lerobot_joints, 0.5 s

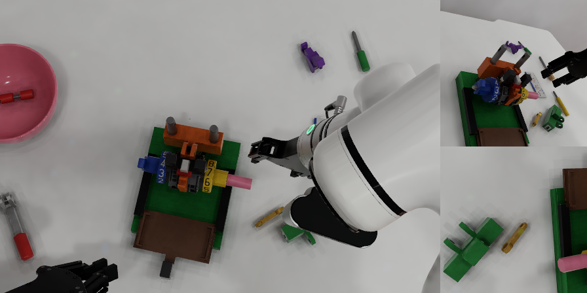R joints 116 104 -68 86 -82 -37 -44, 366 -90 103, 18 26 -95, 33 89 31, 53. L joints -56 -67 49 -104 95 67 -22, 233 134 172, 36 -77 -53, -48 -64 60, 15. Camera 102 9 1035, 30 -3 -95, -9 -100 0
{"right_j1.pos": 116.4, "right_j2.pos": 104.3, "right_j3.pos": -68.3, "right_j4.pos": 85.7, "right_j5.pos": -82.2, "right_j6.pos": -36.5, "right_j7.pos": -44.3, "right_grip.pos": 85, "left_j1.pos": -56.1, "left_j2.pos": -67.5, "left_j3.pos": 48.7, "left_j4.pos": -104.1, "left_j5.pos": 95.4, "left_j6.pos": 67.1, "left_j7.pos": -21.9, "left_grip.pos": 25}

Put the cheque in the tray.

{"right_j1.pos": 115.6, "right_j2.pos": 110.0, "right_j3.pos": -79.8, "right_j4.pos": 71.6, "right_j5.pos": -101.2, "right_j6.pos": -38.6, "right_j7.pos": -23.7, "right_grip.pos": 86, "left_j1.pos": -56.1, "left_j2.pos": -67.5, "left_j3.pos": 48.7, "left_j4.pos": -104.1, "left_j5.pos": 95.4, "left_j6.pos": 67.1, "left_j7.pos": -21.9, "left_grip.pos": 23}
